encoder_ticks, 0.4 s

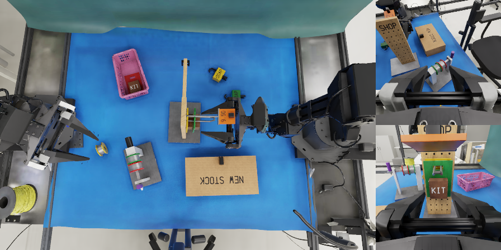R joints 0 19 65 -1 -88 3, 0 -72 125, 0 100 4, 100 0 -1, 50. L joints -18 -58 63 -4 16 4, -92 216 250, -31 -85 -43, -94 35 0, 43. Camera -132 -15 771, 19 0 -98, 2 -100 1
2050,2266,2782,2032,1047,2077,50,1838,1386,2761,1997,2231,2098,43

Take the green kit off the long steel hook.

2047,2275,2745,2030,1083,2079,50,1834,1401,2756,2004,2226,2088,43
